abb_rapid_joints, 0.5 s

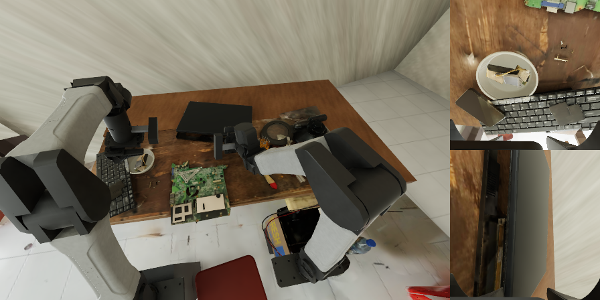R joints 19 109 50 32 9 -76, 484 -137 68, 88 14 -45, 46 -10 88, 56. L joints 1 123 117 -84 -12 87, 407 318 135, -2 20 -98, -100 -8 0, 58. Camera 55 3 587, 56 -9 -82, -17 -99 -1
T_ROB_R: MoveAbsJ [18.8,108.9,50.0,31.8,9.1,-75.9], vmax, fine, tool0;
T_ROB_R: g_MoveTo 56.4;
T_ROB_L: MoveAbsJ [1.5,123.0,116.6,-84.2,-11.6,87.0], vmax, fine, tool0;
T_ROB_L: g_MoveTo 57.8;

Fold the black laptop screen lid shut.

T_ROB_R: MoveAbsJ [23.0,110.1,42.2,47.2,15.4,-75.1], vmax, fine, tool0;
T_ROB_R: g_MoveTo 56.0;
T_ROB_L: g_MoveTo 58.1;
